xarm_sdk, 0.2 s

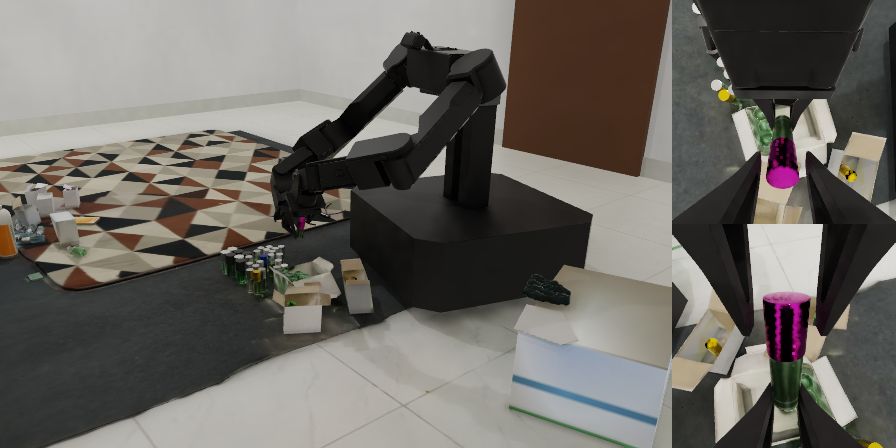R 447 -14 200, 0 82 -58, 100 0 0, 17. L 446 21 256, 0 -50 -87, -100 -1 1, 35. Camera 954 1681 879, -33 -88 -34, -94 35 0
right.set_servo_cartesian([447.0, -14.3, 200.4, 179.9, -54.9, 90.3])
right.set_gripper_position(143)
left.set_servo_cartesian([446.1, 21.0, 256.2, 179.5, -30.0, -89.4])
left.set_gripper_position(296)

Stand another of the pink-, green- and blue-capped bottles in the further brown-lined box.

right.set_servo_cartesian([446.8, -19.8, 199.4, 179.8, -54.7, 89.8])
right.set_gripper_position(97)
left.set_servo_cartesian([448.4, 20.1, 262.6, 180.1, -29.8, -90.2])
left.set_gripper_position(306)
